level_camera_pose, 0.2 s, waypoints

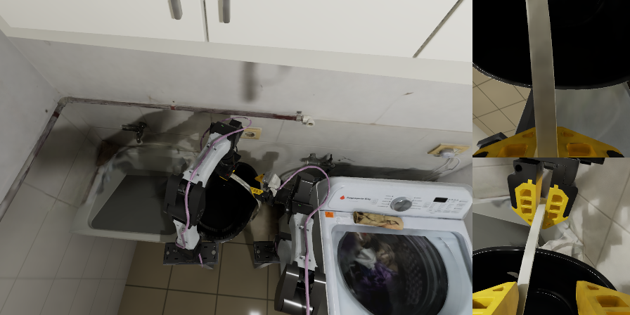R 88 819 319, -86 23 46, 46 -6 88, 37. L -16 833 363, 5 99 -16, 54 11 84, 7. Camera 988, 2 88 47, 100 -2 0
R522705330414523546546494588037 L496708341505599484554511584007

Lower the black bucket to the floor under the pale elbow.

R522711328417530546549503587038 L497706342509599489552505586000
